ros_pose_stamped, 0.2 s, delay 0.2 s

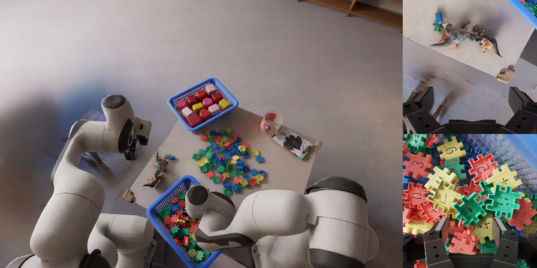R 109 35 106, 0 0 -100, 1 -100 0, 51. L 333 306 309, 2 2 -100, -100 4 -2, 85. Camera -119 24 1217, 51 1 -86, 4 -100 1
right_pose: {position: {x: 0.1086, y: 0.0350, z: 0.1060}, orientation: {x: -1.000, y: -0.004, z: 0.002, w: 0.001}}
right_gripper: {position: 0.0508}
left_pose: {position: {x: 0.3333, y: 0.3059, z: 0.3090}, orientation: {x: -0.693, y: 0.721, z: 0.000, w: 0.012}}
left_gripper: {position: 0.0849}

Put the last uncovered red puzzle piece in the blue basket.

right_pose: {position: {x: 0.1078, y: 0.0321, z: 0.1082}, orientation: {x: -1.000, y: -0.003, z: 0.001, w: 0.000}}
right_gripper: {position: 0.0509}
